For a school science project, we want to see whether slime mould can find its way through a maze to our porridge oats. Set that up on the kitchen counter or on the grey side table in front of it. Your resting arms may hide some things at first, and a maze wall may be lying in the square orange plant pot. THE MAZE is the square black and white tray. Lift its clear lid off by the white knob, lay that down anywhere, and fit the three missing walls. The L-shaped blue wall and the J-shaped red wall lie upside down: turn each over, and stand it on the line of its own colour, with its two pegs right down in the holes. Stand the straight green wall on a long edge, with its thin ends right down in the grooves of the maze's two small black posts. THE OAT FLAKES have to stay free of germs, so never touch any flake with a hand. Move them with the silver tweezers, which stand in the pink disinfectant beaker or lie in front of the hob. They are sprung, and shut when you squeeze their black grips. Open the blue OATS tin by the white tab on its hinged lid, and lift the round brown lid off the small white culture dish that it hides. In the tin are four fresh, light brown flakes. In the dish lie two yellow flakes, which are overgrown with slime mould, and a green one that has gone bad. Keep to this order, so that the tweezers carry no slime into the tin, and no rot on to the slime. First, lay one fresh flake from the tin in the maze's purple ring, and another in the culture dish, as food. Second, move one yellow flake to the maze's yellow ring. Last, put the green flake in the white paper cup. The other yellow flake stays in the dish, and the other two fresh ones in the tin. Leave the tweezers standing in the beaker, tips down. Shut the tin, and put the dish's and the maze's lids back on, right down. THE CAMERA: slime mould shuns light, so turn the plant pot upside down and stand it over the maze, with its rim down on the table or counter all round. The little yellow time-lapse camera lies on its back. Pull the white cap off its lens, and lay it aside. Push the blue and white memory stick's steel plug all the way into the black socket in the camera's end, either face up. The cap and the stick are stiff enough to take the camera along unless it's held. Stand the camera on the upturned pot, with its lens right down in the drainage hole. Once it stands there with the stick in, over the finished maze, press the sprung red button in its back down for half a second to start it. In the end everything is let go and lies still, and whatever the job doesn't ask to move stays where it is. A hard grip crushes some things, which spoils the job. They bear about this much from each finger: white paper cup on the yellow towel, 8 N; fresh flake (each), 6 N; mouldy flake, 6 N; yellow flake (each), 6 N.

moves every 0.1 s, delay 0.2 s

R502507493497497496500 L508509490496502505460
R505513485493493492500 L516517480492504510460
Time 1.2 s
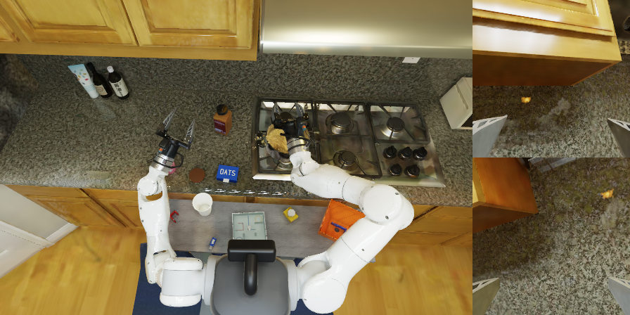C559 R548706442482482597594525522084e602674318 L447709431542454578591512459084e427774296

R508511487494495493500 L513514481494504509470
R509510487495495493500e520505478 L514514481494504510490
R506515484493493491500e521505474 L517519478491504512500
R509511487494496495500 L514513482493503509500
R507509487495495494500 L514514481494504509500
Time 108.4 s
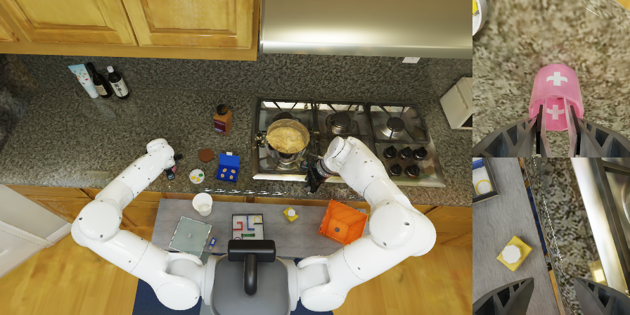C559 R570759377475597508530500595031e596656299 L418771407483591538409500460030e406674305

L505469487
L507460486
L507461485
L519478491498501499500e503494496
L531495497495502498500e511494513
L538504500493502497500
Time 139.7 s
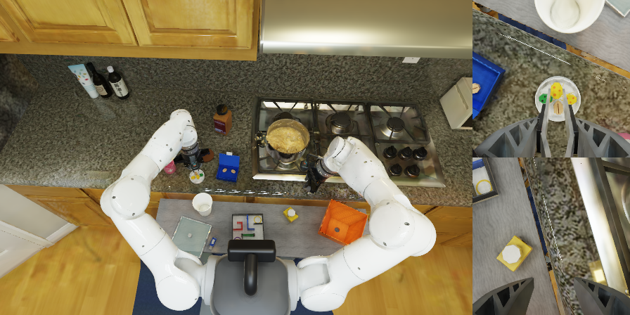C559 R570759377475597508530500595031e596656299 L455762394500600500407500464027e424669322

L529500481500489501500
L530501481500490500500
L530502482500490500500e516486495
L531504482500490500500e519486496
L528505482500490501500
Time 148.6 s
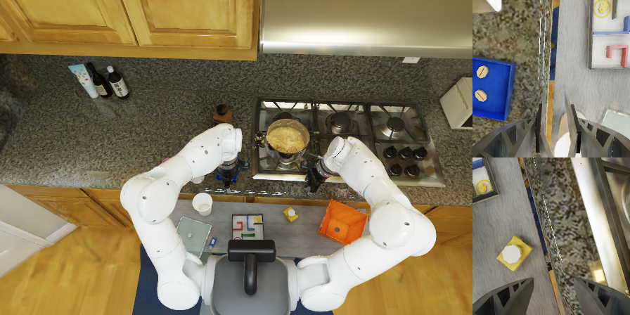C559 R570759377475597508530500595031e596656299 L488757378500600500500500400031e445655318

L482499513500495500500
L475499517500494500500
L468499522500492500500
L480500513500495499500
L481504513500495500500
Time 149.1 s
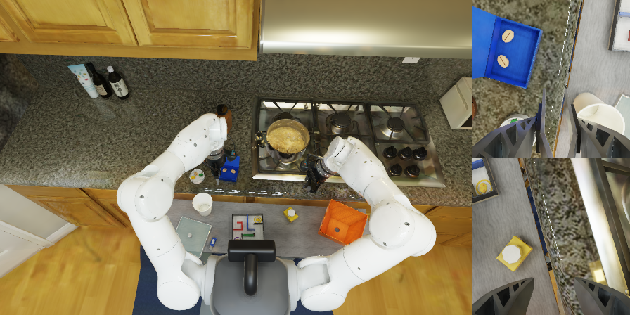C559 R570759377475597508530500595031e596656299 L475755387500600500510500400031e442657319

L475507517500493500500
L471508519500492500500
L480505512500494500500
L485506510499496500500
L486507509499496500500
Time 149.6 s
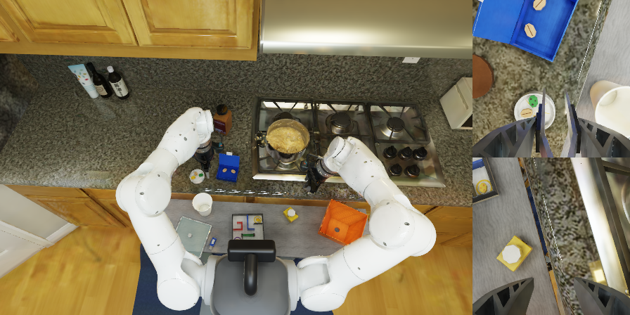C559 R570759377475597508530500595031e596656299 L464757395500600501520501402031e440661323

L485507509500496500500
L488505507500496500500
L490505507500497500500
L492504505
L492504504500498500500
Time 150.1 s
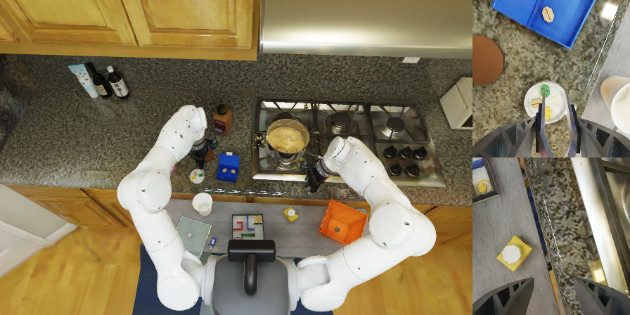C559 R570759377475597508530500595031e596656299 L458760399500600500526500403031e439664325

L493503504
L493504504500497500500
L493503504
L495502502
L498501501
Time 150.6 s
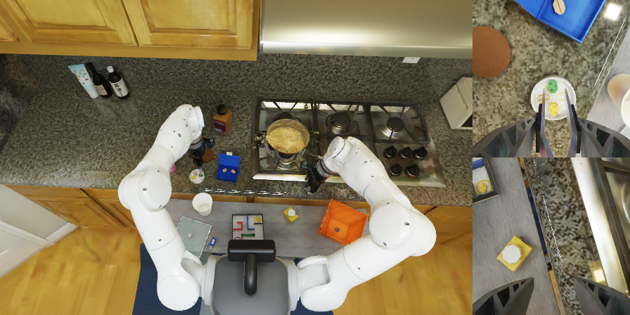C559 R570759377475597508530500595031e596656299 L455761401500600500529500404031e438665327

hold
hold
L498506500499498500500
L498511499499497500500
L498514499
L499513499
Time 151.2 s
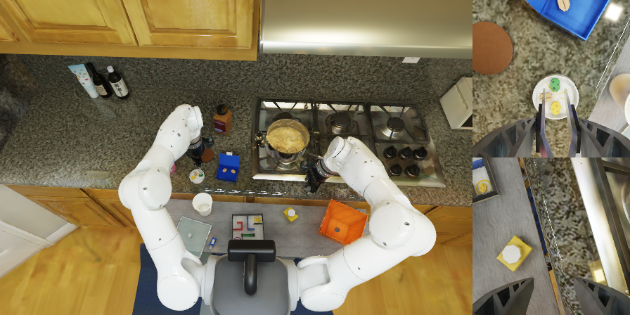C559 R570759377475597508530500595031e596656299 L454763402500600500531500405031e438666328

L500511499
L501509499
L501508499
L500506499
L500506499
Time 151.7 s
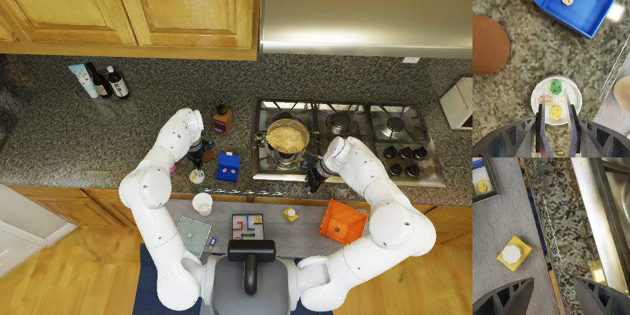C559 R570759377475597508530500595031e596656299 L454768402499600500532500405031e437668329

L501507499
L501506499
L500503499
hold
hold
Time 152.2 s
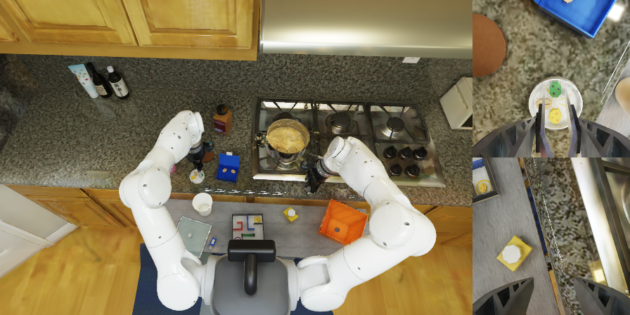C559 R570759377475597508530500595031e596656299 L454771401499600500532500405031e437669329

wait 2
L501501500500500500491
L501501500500500500491
L500500499500500500494
L500500499500500500495
L500500499500500500495
L500500500500500500495
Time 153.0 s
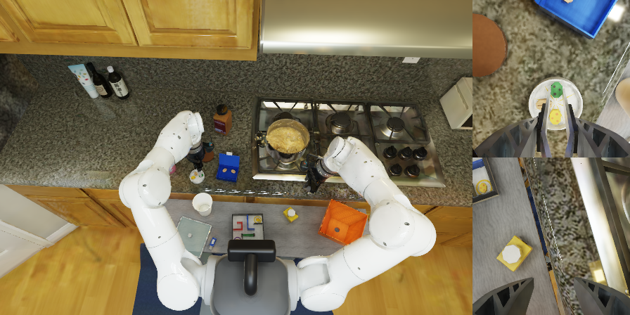C559 R570759377475597508530500595031e596656299 L454771402500600500532500405027e437669329

L500491500500500500505
L500482500
L499476502
L499476503
L502484488501504500500
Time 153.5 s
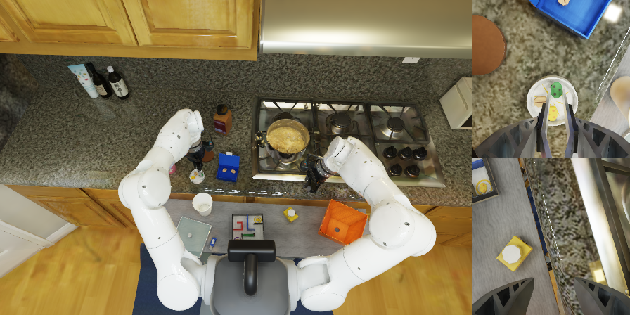C559 R570759377475597508530500595031e596656299 L454767401500600499532499405027e437667328

L504491473501509500500
L506495463500512500500
L505497475500508500500
L505497476500507500500
L505497470500510500500
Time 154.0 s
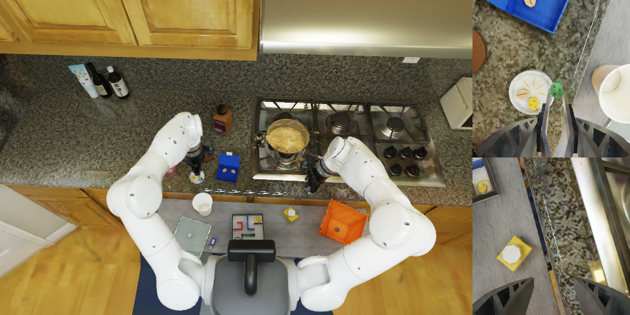C559 R570759377475597508530500595031e596656299 L456761391500600500522500402027e433661320

L506496466500511500500
L504497476501508500500
L503497480501506500500
L503497481500506500500
L503498483500506500500
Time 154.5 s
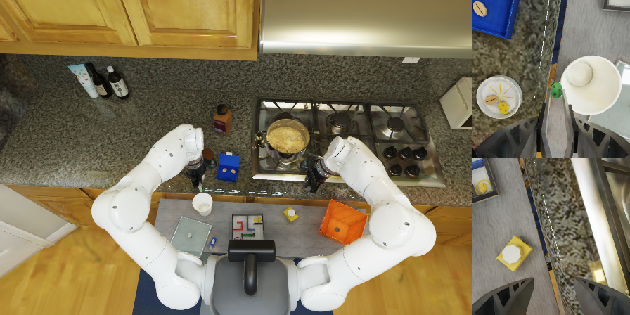C559 R570759377475597508530500595031e596656299 L458760377500600500507500400027e428657310

L502499486500505500500
L501499489501504500500
L501498492
L501498493500502500500
L501499493500502501500
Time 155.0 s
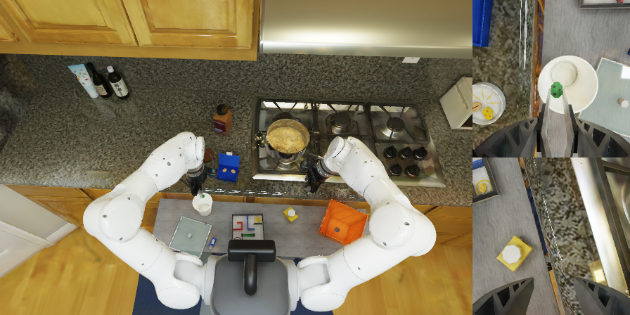C559 R570759377475597508530500595031e596656299 L459760370500600500499500400027e426656305

L501499493500503500500
L501499493e493502495
L500499496
L501499498
hold
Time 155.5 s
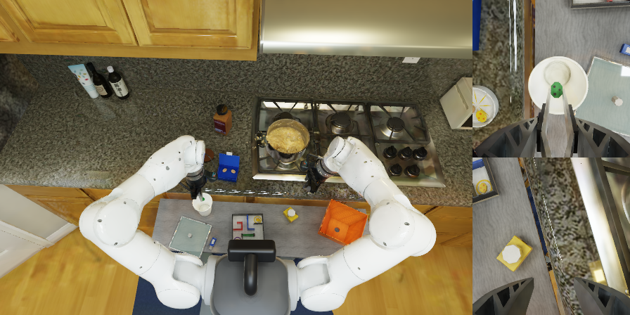C559 R570759377475597508530500595031e596656299 L460759367500600500496500400027e424656302

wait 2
L499504499500501501500
L499509498
L500523499
L500534499
L500529497
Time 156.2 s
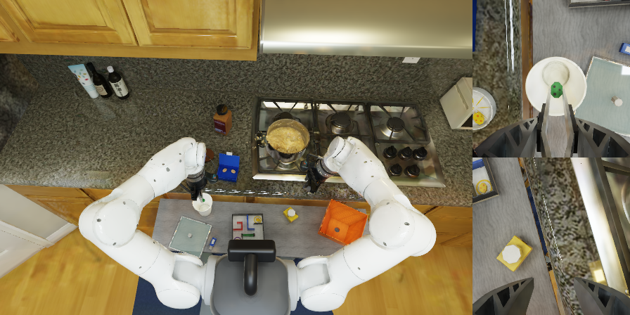C559 R570759377475597508530500595031e596656299 L460762366499600500495500400027e423656303

L500528497
L500530500
L499528497e492513513
L499523498e492512510
L501520499
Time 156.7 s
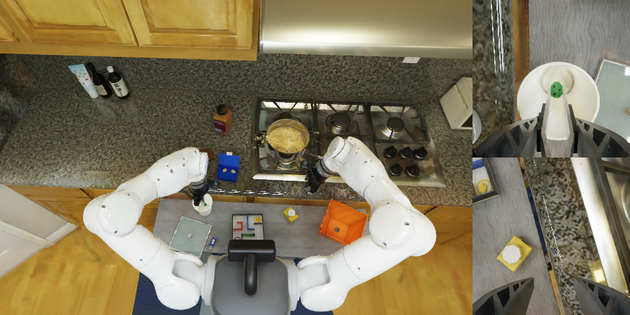C559 R570759377475597508530500595031e596656299 L460778366499600500495500400027e422661310

L501517499
L500514499
L500511500
L500509500
L500508500
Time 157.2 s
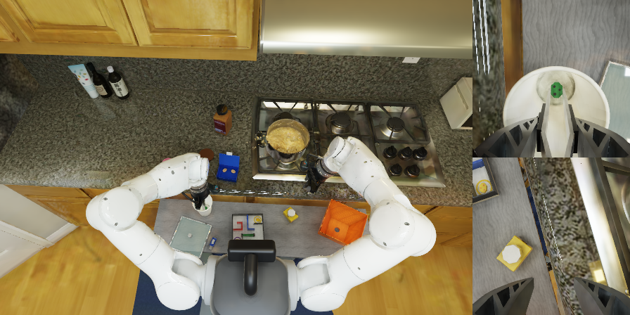C559 R570759377475597508530500595031e596656299 L460785366499600500495500400027e420665313

L500506500
L500506499
L500507500
L500506500
L499503500
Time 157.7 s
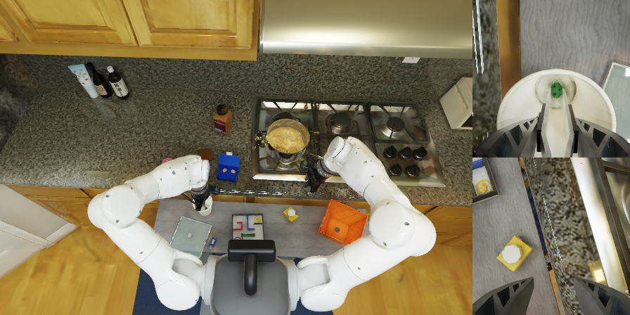C559 R570759377475597508530500595031e596656299 L460788366499600500495500400027e420666315

hold
hold
hold
L500501500501500500514
hold
L500500500500500500496
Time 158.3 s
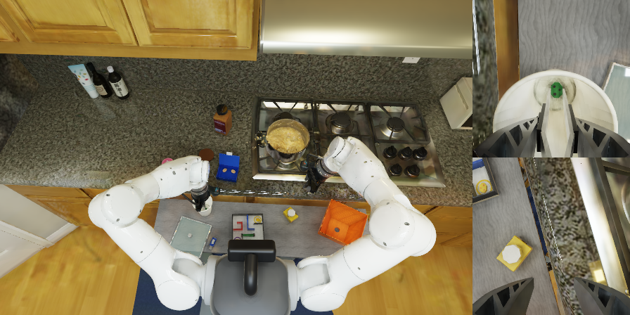C559 R570759377475597508530500595031e596656299 L460789366499600500495500400029e420666316

L500500501500500500489
L500500500500500500494
hold
hold
hold
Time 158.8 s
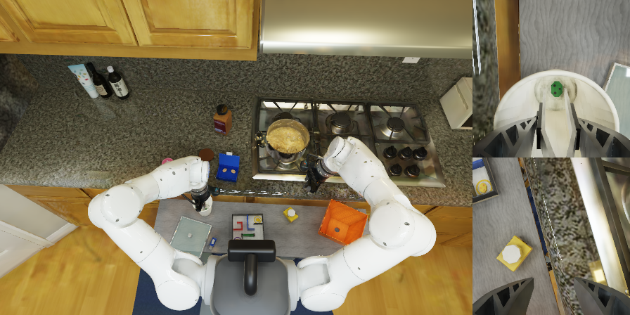C559 R570759377475597508530500595031e596656299 L460789366500600500495500400031e420666315

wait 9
L500479500
L500458500
L500447504
L500446505
L501446504
L501446505e500491481
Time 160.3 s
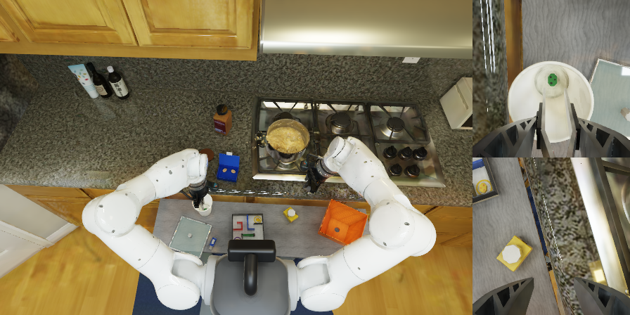C559 R570759377475597508530500595031e596656299 L460774365499600499495499400031e420661308

L489466514502495497500e491501489
L478486523503490494500
L472497522502489495500
L473498522502489495500
L472498522501489494500
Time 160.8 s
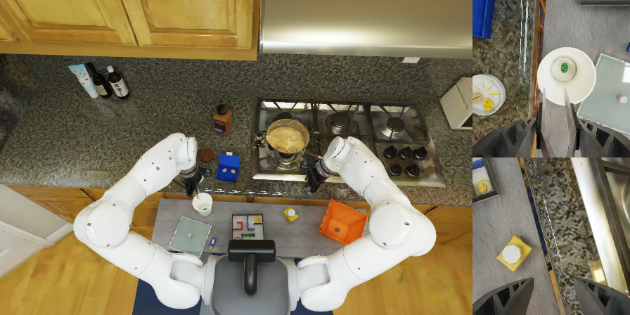C559 R570759377475597508530500595031e596656299 L453757372504600502504502400031e417660302

L471498522501489494500
L471497522502488494500
L471497523502488494500
L473498522501489495500
L473498522501489495500
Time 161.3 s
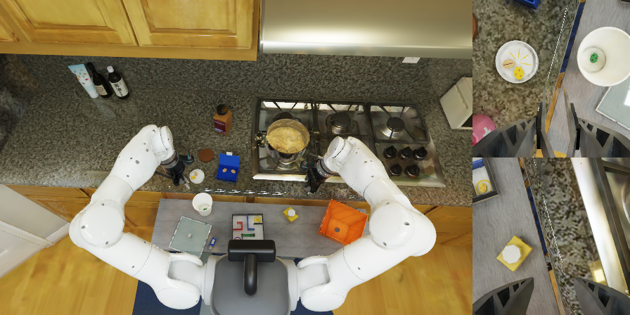C559 R570759377475597508530500595031e596656299 L441756382513599506522504402031e412665302

L472498522502488494500
L471498522502488494500
L472498522501489494500
L472497523501489494500
L473498521502490495500
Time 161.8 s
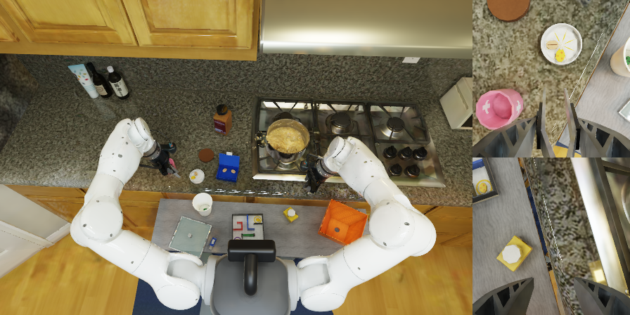C559 R570759377475597508530500595031e596656299 L426755394521597513542503409031e410670306

L483498513502493497500
L487498510501495497500
L488498511501495497500
L487499511501494497500
L491499509500496497500
